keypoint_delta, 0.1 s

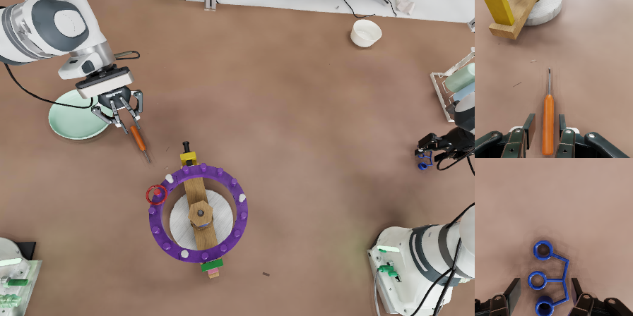R 711 685 325, -1 100 1, 96 1 -28, 65. L -240 645 357, 29 82 -50, -86 0 -50, 32. Camera 706, 10 92 39, 99 -10 0

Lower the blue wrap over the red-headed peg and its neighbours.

R501506503505501496497500499 L500500500
